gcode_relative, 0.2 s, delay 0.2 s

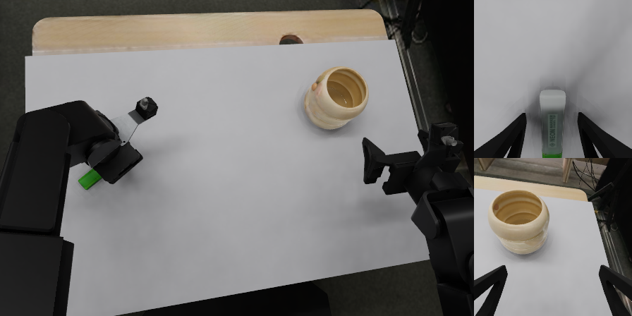R 603 -272 117, 83 -8 -55, 0 -99 14, 99. L 655 214 16, 3 -4 -100, -81 -58 0, 55. Base. Camera 504 96 609, 20 -17 -97, -15 -98 14

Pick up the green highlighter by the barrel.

T1 G91 G1 X0.0 Y0.0 Z0.0 A0.0 B0.0 C0.0 S59.6
T2 G91 G1 X1.6 Y-2.3 Z0.1 A-0.9 B-0.6 C-0.3 S15.1
